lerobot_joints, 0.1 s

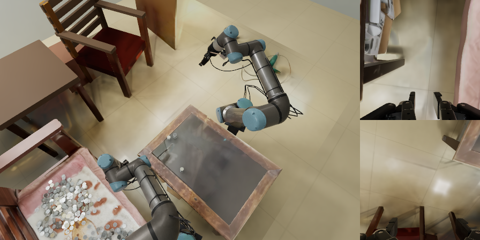R joints 46 -126 111 -96 -70 -42, 380 -533 428, 48 1 -88, -3 100 -1, 88. L joints 61 -77 109 -125 -94 -19, 527 306 129, 1 -9 -100, 19 98 -9, 32. Camera 51 436 1373, 23 -44 -87, -89 -46 0
{"right_j1.pos": 45.6, "right_j2.pos": -126.1, "right_j3.pos": 110.9, "right_j4.pos": -96.0, "right_j5.pos": -70.0, "right_j6.pos": -42.4, "right_grip.pos": 100, "left_j1.pos": 60.8, "left_j2.pos": -77.2, "left_j3.pos": 109.0, "left_j4.pos": -125.0, "left_j5.pos": -94.4, "left_j6.pos": -18.5, "left_grip.pos": 36}

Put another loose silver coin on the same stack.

{"right_j1.pos": 45.6, "right_j2.pos": -126.1, "right_j3.pos": 110.9, "right_j4.pos": -96.0, "right_j5.pos": -70.0, "right_j6.pos": -42.4, "right_grip.pos": 100, "left_j1.pos": 73.5, "left_j2.pos": -71.3, "left_j3.pos": 107.6, "left_j4.pos": -128.8, "left_j5.pos": -96.2, "left_j6.pos": -1.2, "left_grip.pos": 36}
